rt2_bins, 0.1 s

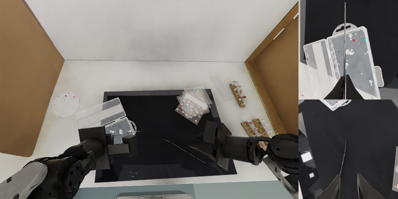R 377 -82 75, 27 63 -73, 93 -38 2, 23. L 396 173 73, 49 -20 -85, -87 -14 -47, 4. Camera 297 84 508, 46 -7 -88, -3 -100 6

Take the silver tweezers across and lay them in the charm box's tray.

0 128 128 128 129 128 128 186 125 132 125 124 148 129 255
